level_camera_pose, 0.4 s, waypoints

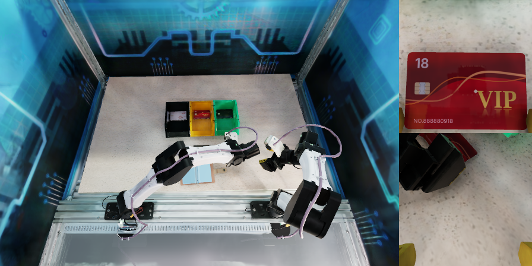R 277 851 380, -58 71 39, 57 1 82, 71. L 126 927 431, -3 84 54, 100 3 1, 84. Camera 942, -1 86 50, 100 1 0
R569713345442571539557501582071 L531732358497584554600503501084

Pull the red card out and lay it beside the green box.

R569713345442571539557501582040 L531732358497584554600503501093
